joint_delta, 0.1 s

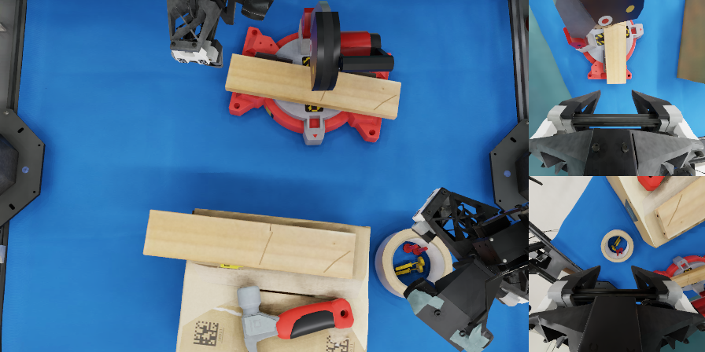R joints 27 -18 34 1 70 -15, -129 -243 168, -1 0 -100, 64 77 -1, 67. L joints 30 10 9 -15 59 48, 174 70 155, -6 -27 -96, -98 19 1, 67. Camera -178 7 784, 23 0 -97, 2 -100 1

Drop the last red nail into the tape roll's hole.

done
